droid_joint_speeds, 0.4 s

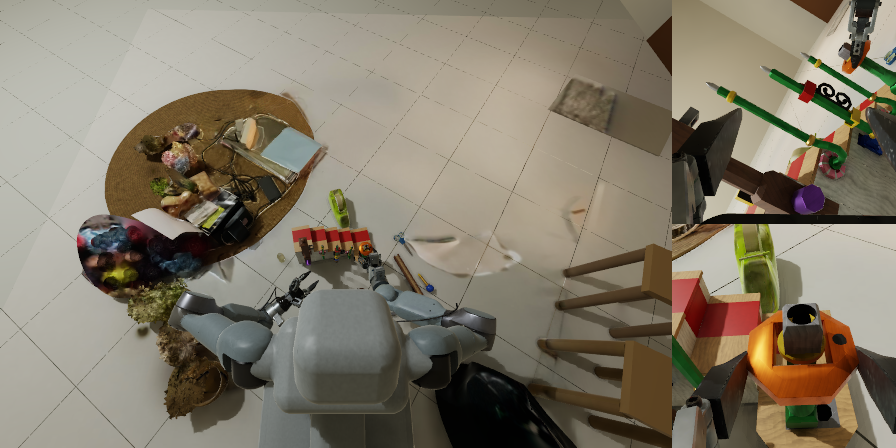R joints -46 44 -46 97 54 12 41, 462 -147 161, 85 17 -50, 19 -98 0, 68. L joints 29 -38 90 -82 24 -11 -76, 305 105 242, 67 -74 9, -32 -39 -86, 80. Camera 27 25 1453, 41 -1 -91, 0 -100 2

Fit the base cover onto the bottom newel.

[-0.02, 0.11, -0.02, -0.21, -0.03, 0.10, -0.07, 0.73, 0.00, 0.00, 0.00, 0.00, 0.00, 0.00, 0.00, 0.21]
